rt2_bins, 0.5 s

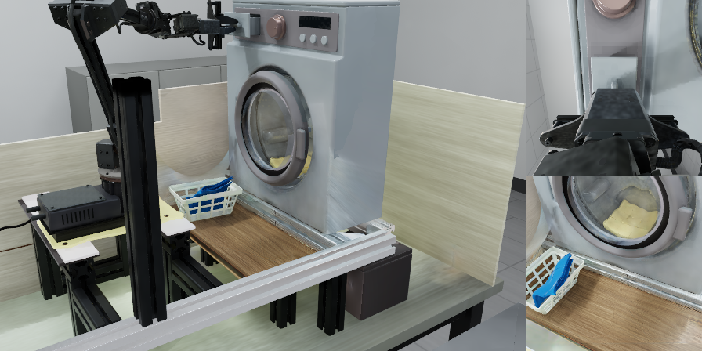R 301 126 426, 100 -2 -1, -1 0 -100, 7. Camera -299 -882 497, 53 78 -33, 83 -56 0

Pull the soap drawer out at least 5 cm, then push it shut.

0 112 128 128 128 128 128 255
